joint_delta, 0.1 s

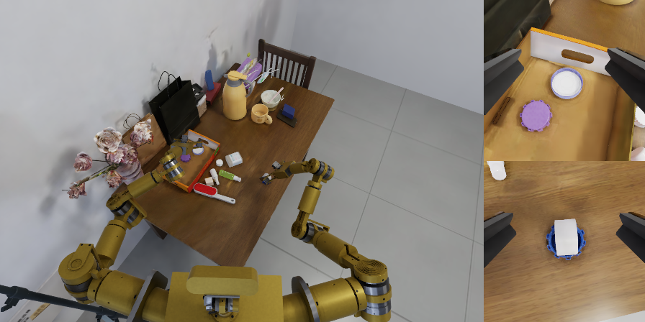R joints -49 99 124 -87 1 100 -60, 632 -162 78, 38 43 -82, 76 -66 0, 91. L joints 18 74 -26 -66 -25 71 -54, 777 248 158, 76 -9 -64, -12 -99 0, 78. Camera -124 -40 1334, 55 1 -83, 3 -100 1

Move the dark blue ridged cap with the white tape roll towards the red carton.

R495500500498503498499492 L500500500500500500500502
